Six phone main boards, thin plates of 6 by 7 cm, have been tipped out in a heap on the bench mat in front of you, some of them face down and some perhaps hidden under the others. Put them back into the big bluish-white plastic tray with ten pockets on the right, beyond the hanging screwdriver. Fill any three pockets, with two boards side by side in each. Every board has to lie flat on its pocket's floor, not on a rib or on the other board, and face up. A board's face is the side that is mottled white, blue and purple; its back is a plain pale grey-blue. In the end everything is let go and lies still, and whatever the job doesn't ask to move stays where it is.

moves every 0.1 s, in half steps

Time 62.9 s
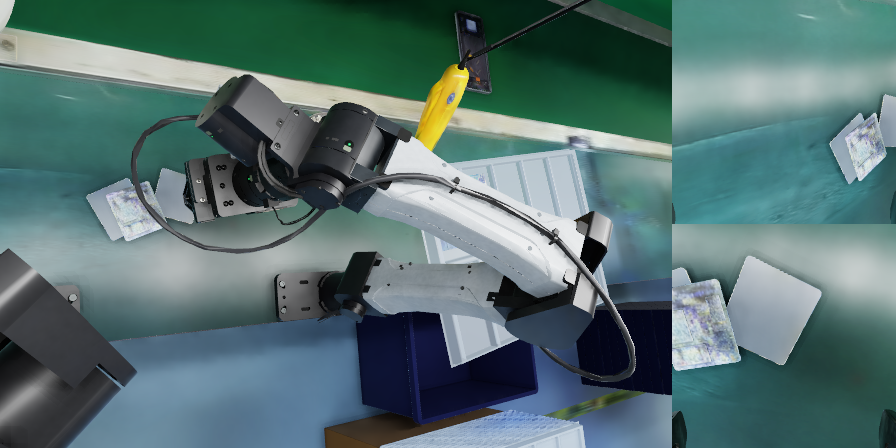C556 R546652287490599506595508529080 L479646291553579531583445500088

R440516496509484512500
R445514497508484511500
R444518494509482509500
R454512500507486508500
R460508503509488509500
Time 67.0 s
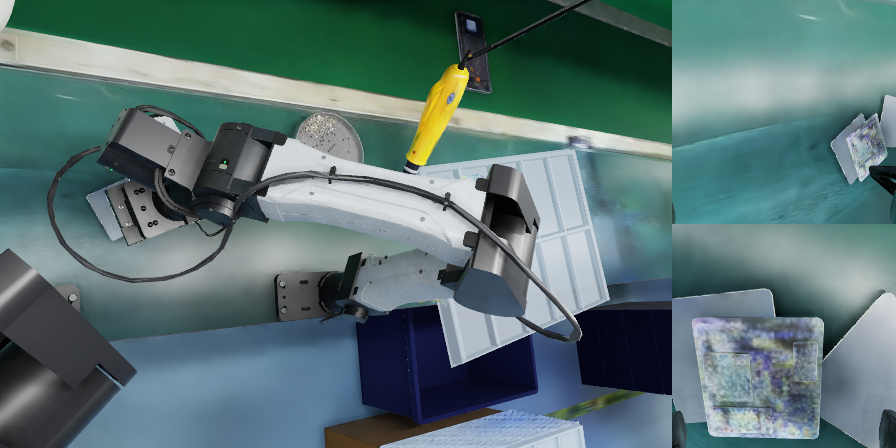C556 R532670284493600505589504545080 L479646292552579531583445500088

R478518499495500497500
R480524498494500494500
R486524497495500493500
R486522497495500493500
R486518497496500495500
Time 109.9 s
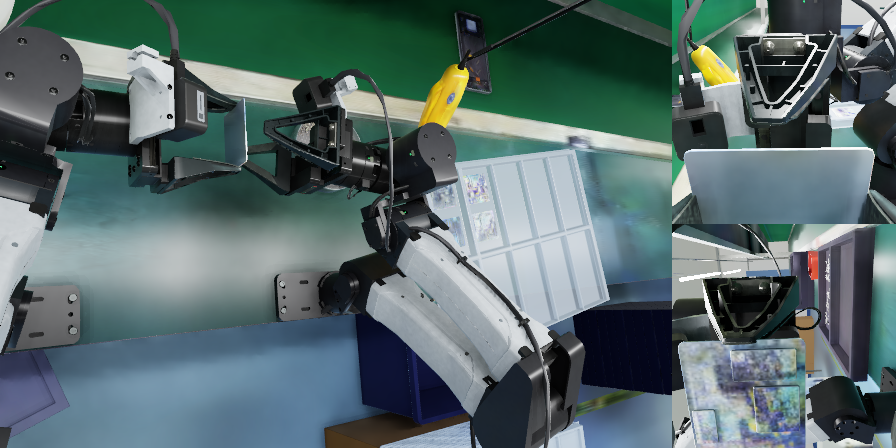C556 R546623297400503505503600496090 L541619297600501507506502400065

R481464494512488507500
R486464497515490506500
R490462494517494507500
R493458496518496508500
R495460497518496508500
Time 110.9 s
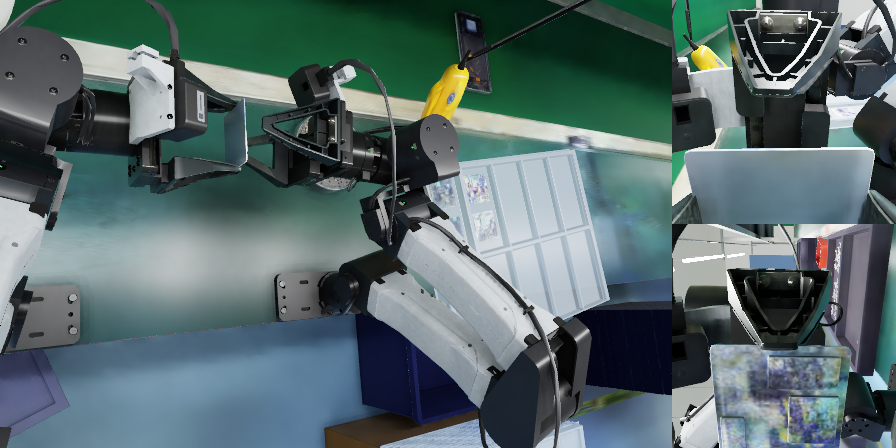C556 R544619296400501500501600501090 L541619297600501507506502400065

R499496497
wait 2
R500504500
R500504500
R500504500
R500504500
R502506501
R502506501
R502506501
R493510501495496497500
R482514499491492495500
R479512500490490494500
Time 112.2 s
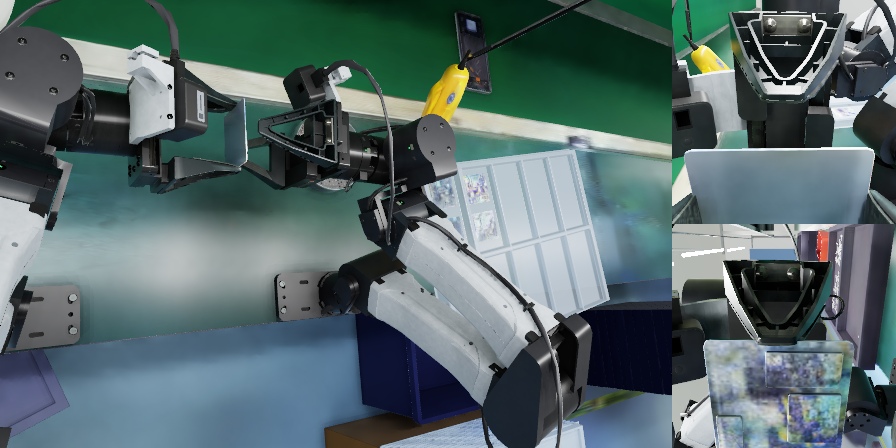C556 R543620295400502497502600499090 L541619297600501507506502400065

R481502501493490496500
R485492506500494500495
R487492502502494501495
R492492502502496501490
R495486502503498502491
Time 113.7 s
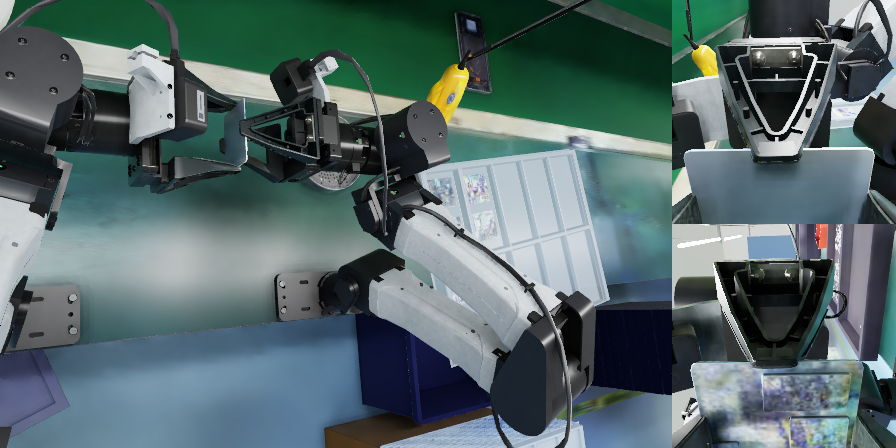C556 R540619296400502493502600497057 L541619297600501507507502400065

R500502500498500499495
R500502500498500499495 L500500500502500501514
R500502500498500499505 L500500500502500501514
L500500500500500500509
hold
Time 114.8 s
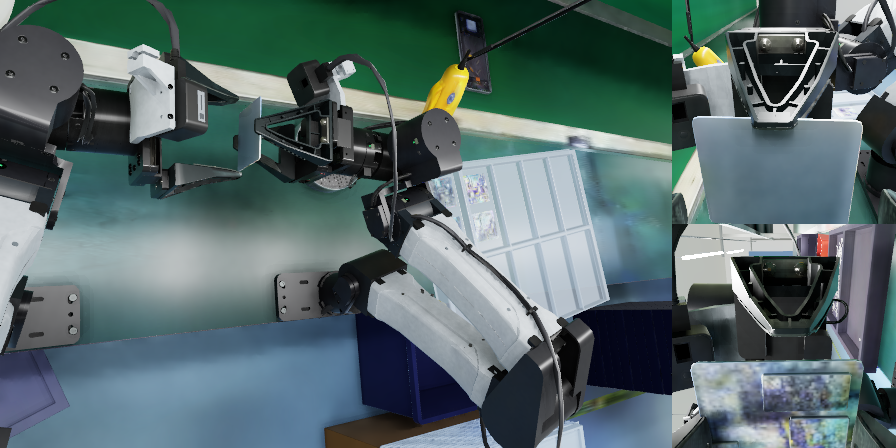C556 R545618297400502501502600500057 L541619297600501507507503400078

R557566529481530473500
R557574525474528469500
R563570519472528468500
R567570512471530466500
R572570501472530464500
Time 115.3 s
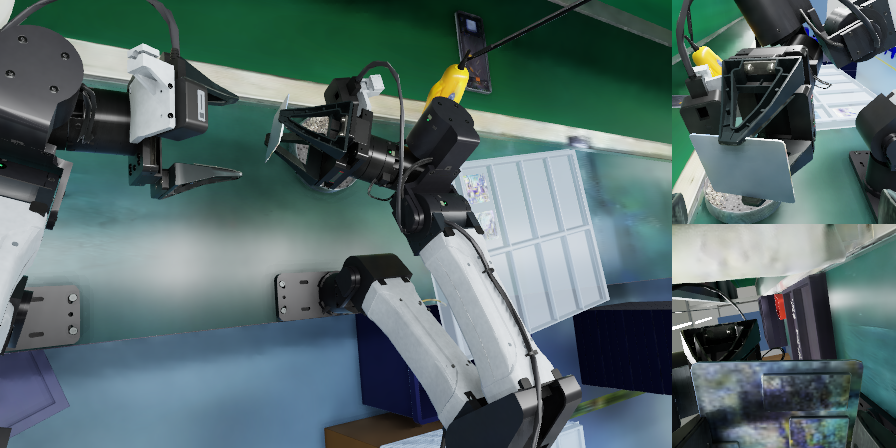C556 R557628304405521522518597484057 L541619297600501507507502400078

R575572493471530461500
R581570486471530461500
R582566480472528459500
R584562473472524459500
R582556468472520459500
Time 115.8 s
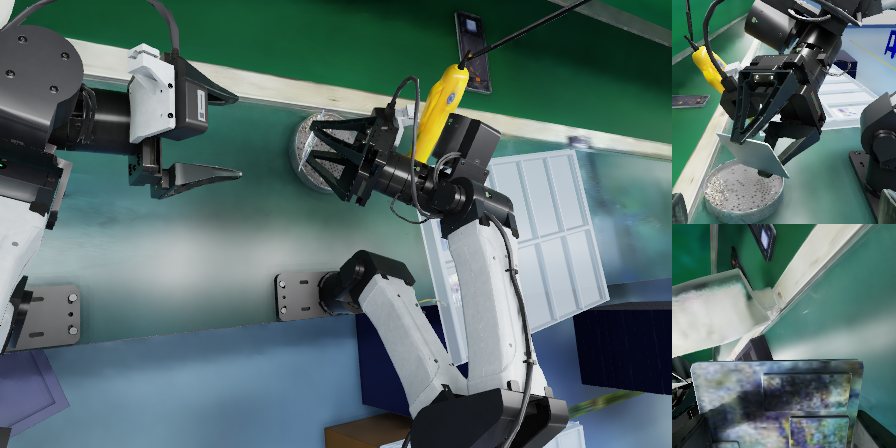C556 R574638307420546539534587465057 L541619297600501507507502400078

R582550463472516464500
R581544458474514465500
R580538455475510468500
R577534452475508468500
R574530450474508472500
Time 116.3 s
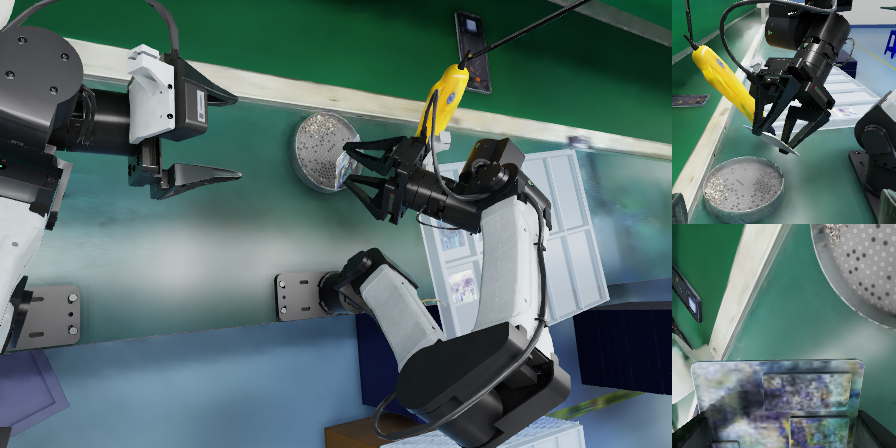C556 R593645304440568542544572446057 L541619297600501507507502400078

R573528447475506475500
R571526446474506476500
R570524445475506479500
R568520444476506482500
R567520441475506484500
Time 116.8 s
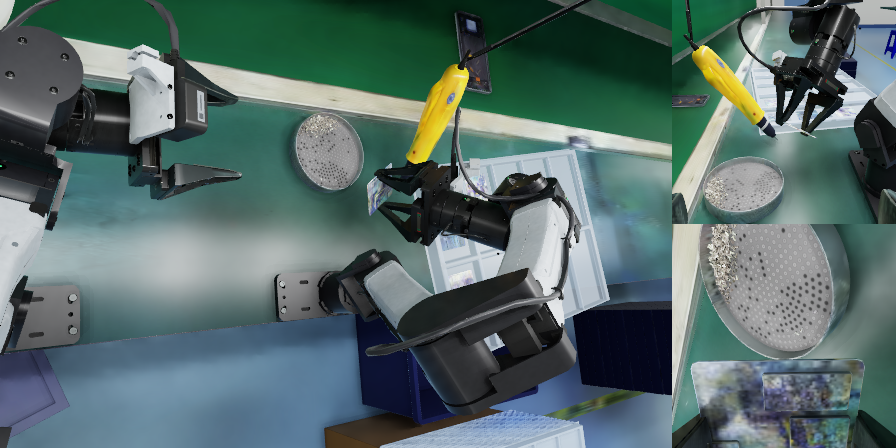C556 R611650298457582538548556433057 L541619297600501507507502400078

R564518439476506486500
R562516438477506487500
R560512437479506488500
R560512437478504490500
R560510437480504491500
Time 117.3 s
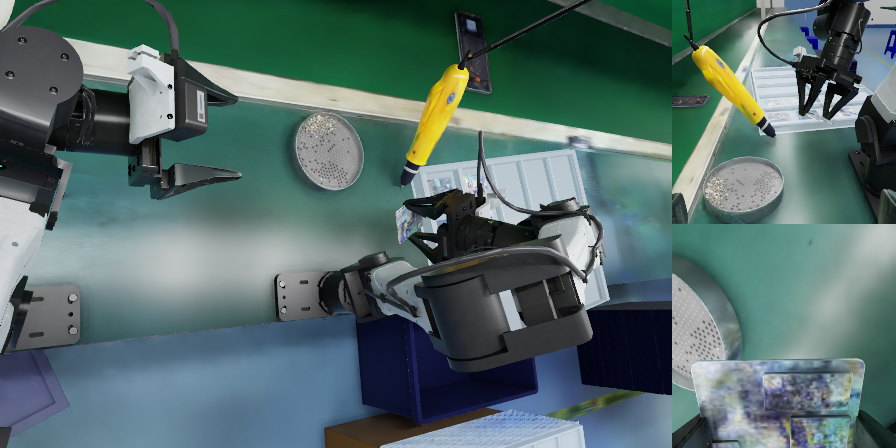C556 R627653288471590531547542422057 L541619297600501507507502400078

R559512439480504491500
R561510440481506489500
R561510440482506488500
R564510439484508489500
R564512439484508487500
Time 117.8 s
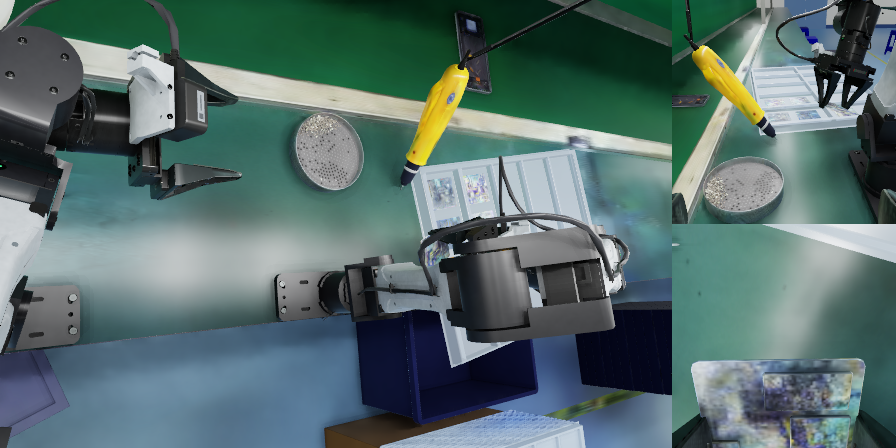C556 R642655278483596523544529415057 L541619297600501507507502400078

R564512439484508487500
R565512440484508487500
R565510440484510487500
R566510439483510486500
R565510438483512486500
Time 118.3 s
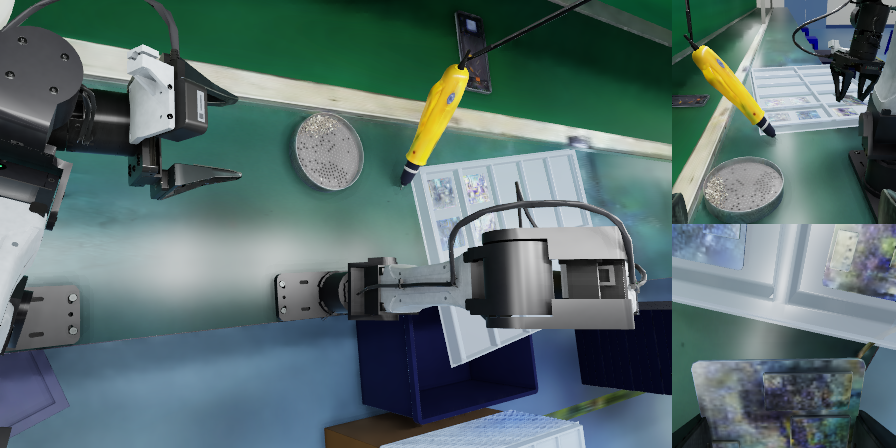C556 R657657267496599515539515409057 L541619297600501507507502400078

R566510439483512486500
R567510437484514484500
R567510437484514484500
R544508454488510489500
R539508458489510491500
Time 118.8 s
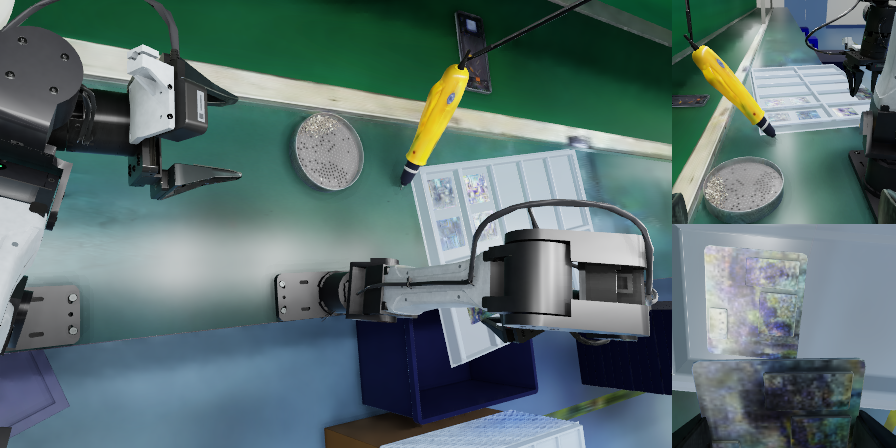C556 R670658257509599506532503405057 L541619297600501507507502400078

R536508460489510491500
R537508459489510491500
R527508467492510493500
R521508470493508496500
R519510474495508497500
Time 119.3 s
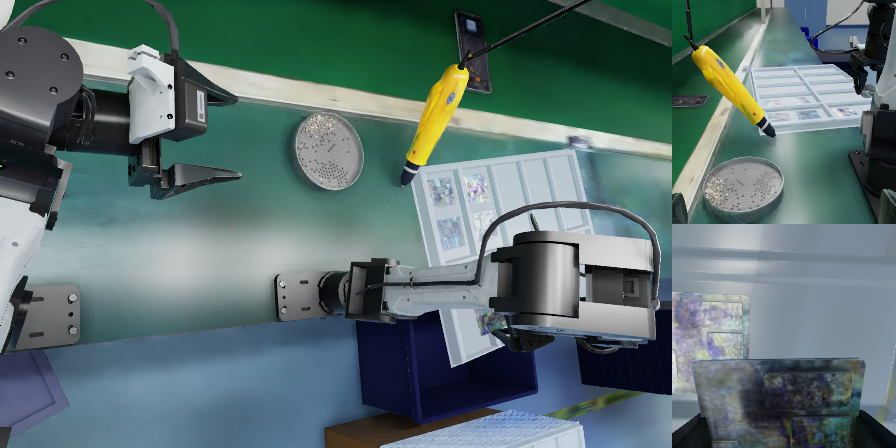C556 R677659252515599501529496404057 L541619297600501507507502400078

R516510475496508500500
R514510476496508500500
R512508479497508501500
R509508480497508501500
R509510480497508501500
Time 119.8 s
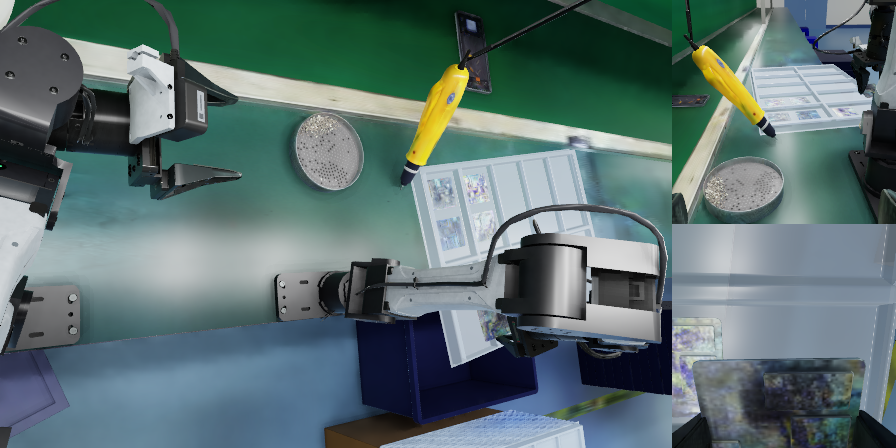C556 R680660249518598498527494404057 L541619297600501507507502400078

R507510479497508501500
R503508483496508503500
R501506487498508503500
R497506489500506504500
R495506493500506504500
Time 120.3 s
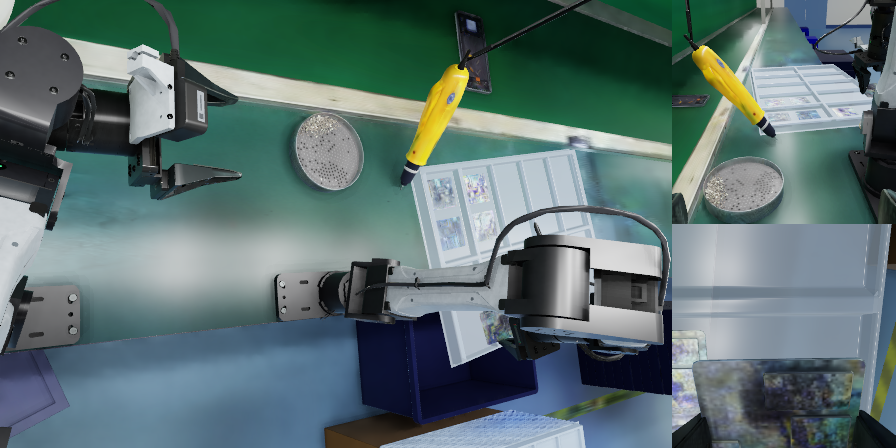C556 R682660248519598497526492404057 L541619297600501507507502400078

R493508492500506504500
R492508493500506504500
R492506493500504504500
R494504494
R495504497
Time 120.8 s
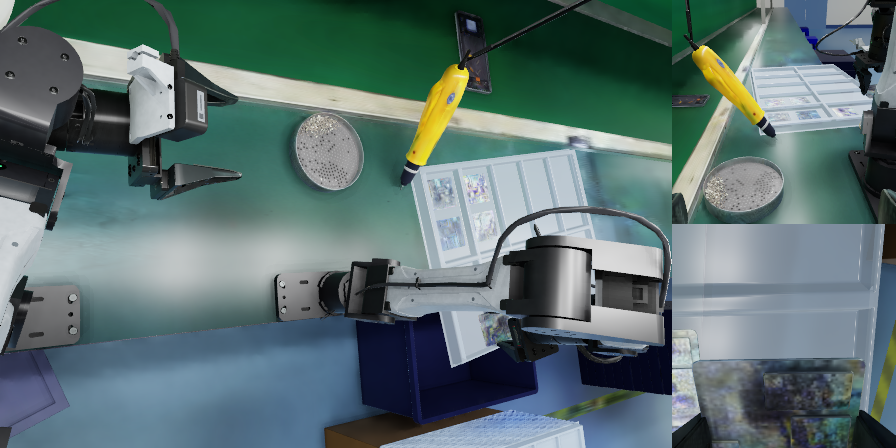C556 R682661247517598496524492403057 L541619297600501507507502400078

R497502498
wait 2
R494518499502500508500
R491534500503500515500
R491534500503500515500
R493532501504498514500
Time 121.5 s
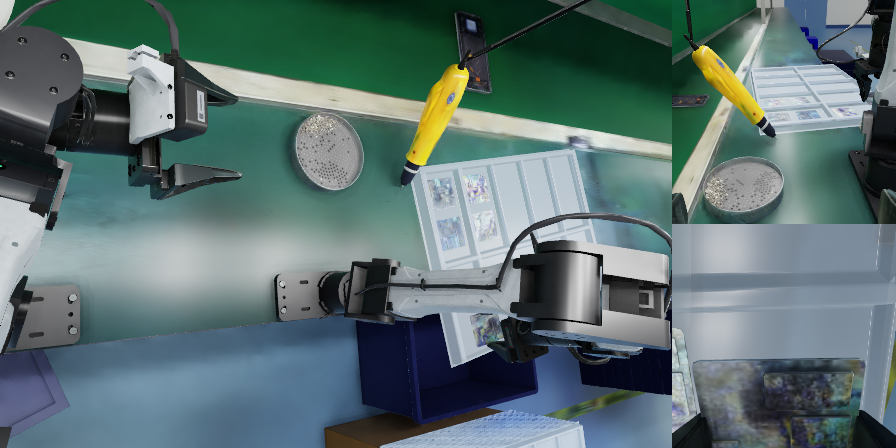C556 R681666247511599497523495403057 L541619297600501507507502400078

R493524501503498511500
R496524500503498511500
R496522503501498510500
R496514503502498505500
R496512503502498505500
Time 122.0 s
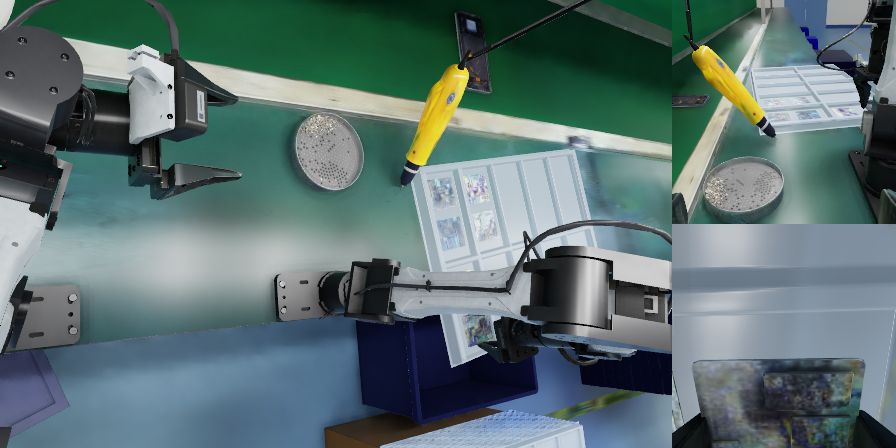C556 R680670246505600498523497403057 L541619297600501507507502400078

R499512502502498505500
R499518502502498508500
R498516503503498506500
R498512503502498505500
R496506503
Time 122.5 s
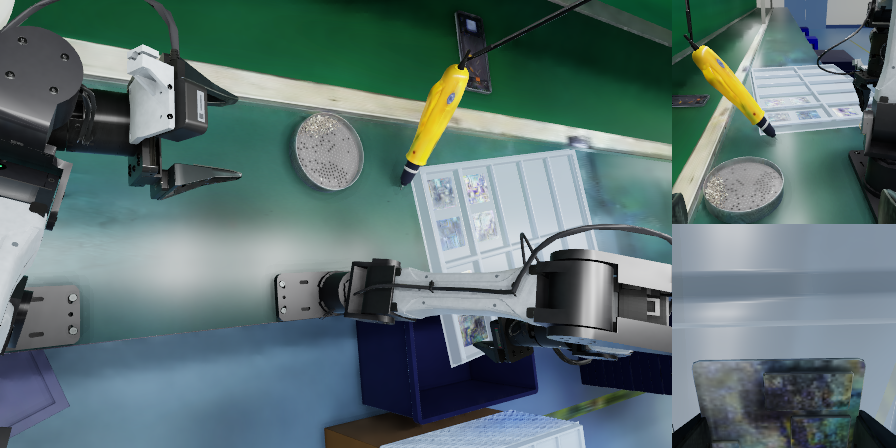C556 R680673246501600499523499403057 L541619297600501507507502400078

hold
hold
hold
R499500502502498501514
R499500502502498501509
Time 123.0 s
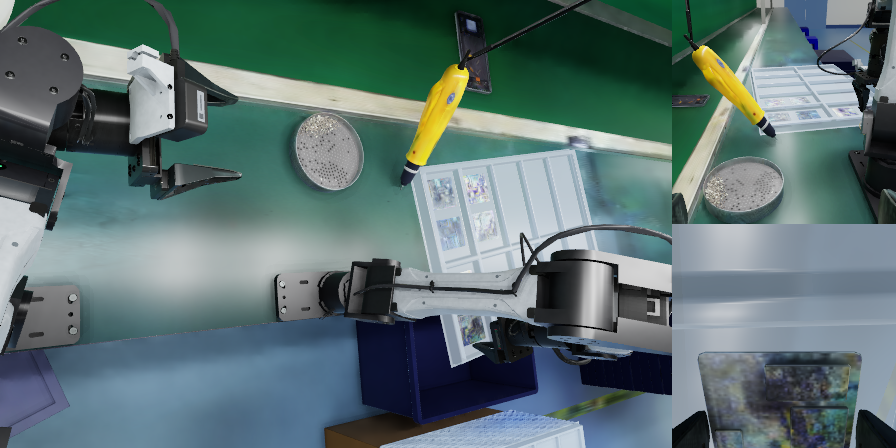C556 R680673246501600499523499403064 L541619297600501507507502400078

R499500502502498501505
hold
hold
hold
hold
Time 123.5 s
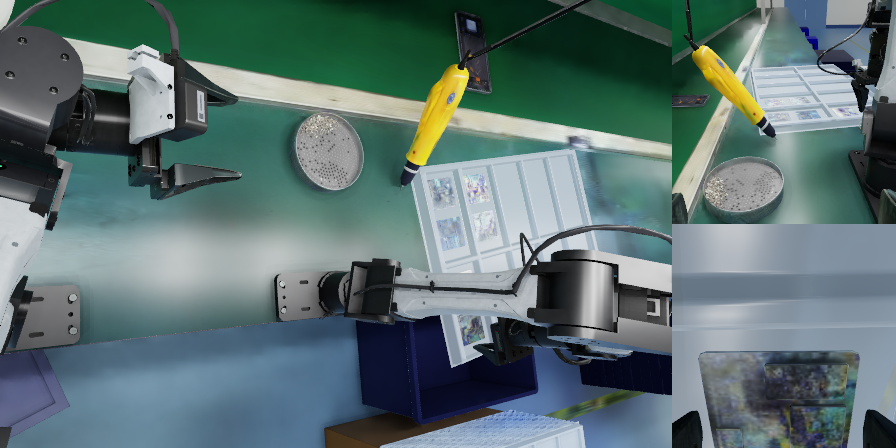C556 R680673246501600499524499403067 L541619297600501507507502400078

R502484501498500495500
R504466500498500487500
R513440498497500477500
R517414498495500468500
R520402497493500464500
R517402498493500464500
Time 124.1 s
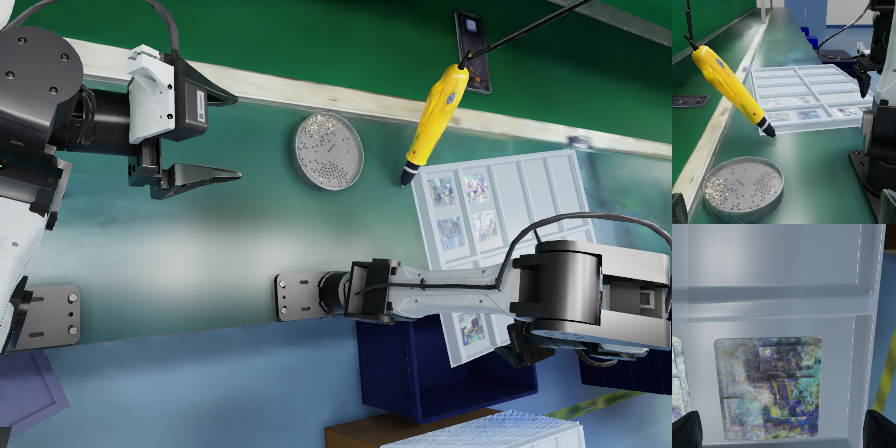C556 R683662246516599496523493403067 L541619297600501507507502400078

R517408498494500465500
R520406497494500465500
R517430498496500475500
R514454499496500482500
R507478499499500490500
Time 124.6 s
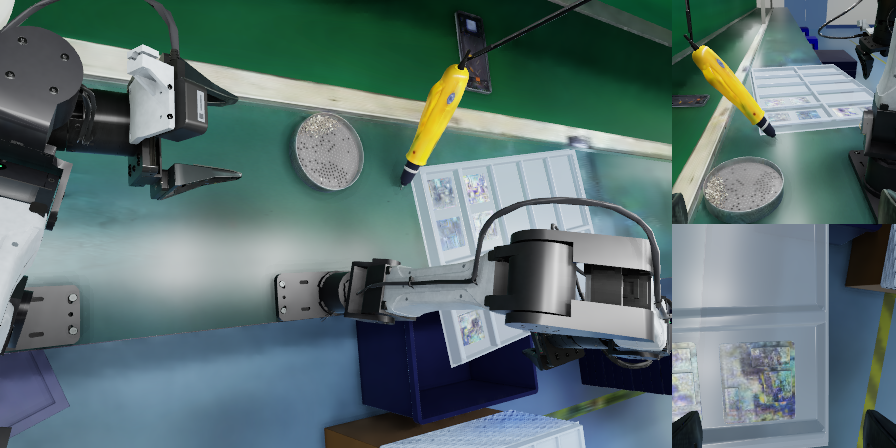C556 R685650245529596494522487403067 L541619297600501507507502400078

R504486500499500493500
R504486500499500493500
R504486500499500493500
R504486500498500492500
R504488500499500493500
R504494500
R504500500
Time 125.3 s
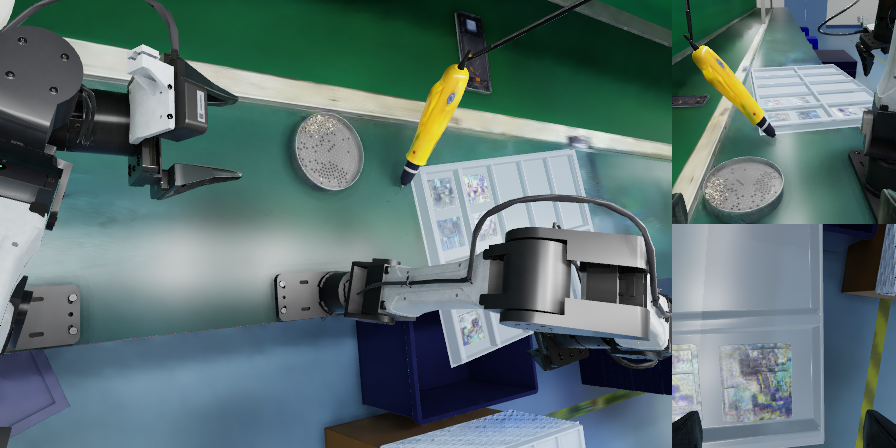C556 R685648245531595493522486403067 L541619297600501507507502400078

R502504501
R502504501
R500504500
R499504502
R497506501
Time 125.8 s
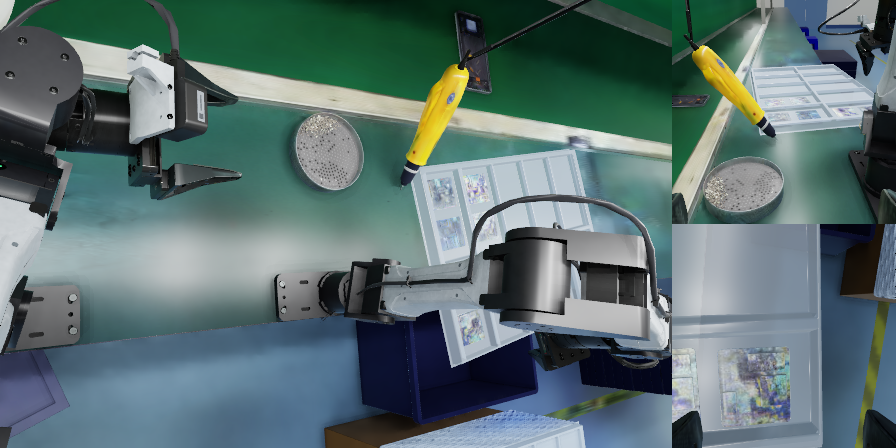C556 R686648245532594493522486403067 L541619297600501507507502400078

R497506501
R497506501
R497504501
R497504501
hold
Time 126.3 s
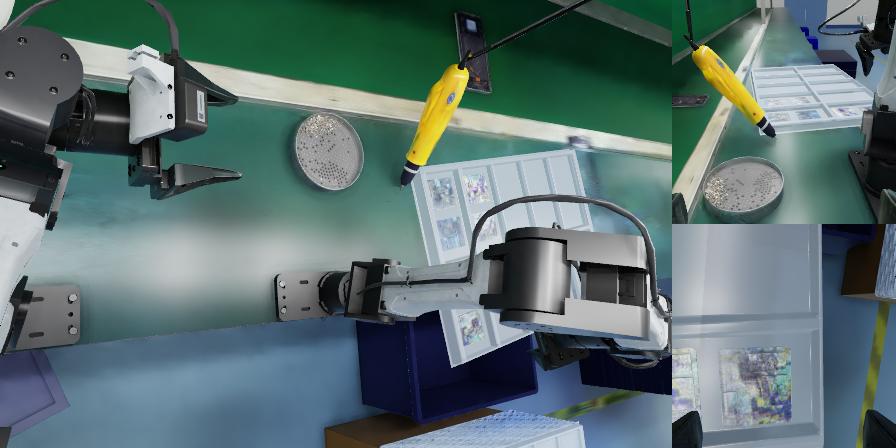C556 R685648245532594494522486403067 L541619297600501507507502400078

hold
hold
hold
hold
hold
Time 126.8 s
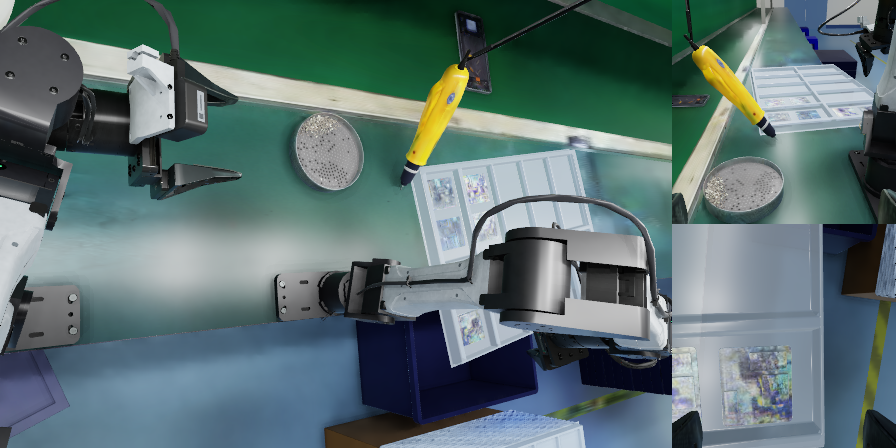C556 R685649246532595494522486403067 L541619297600501507507502400078

done
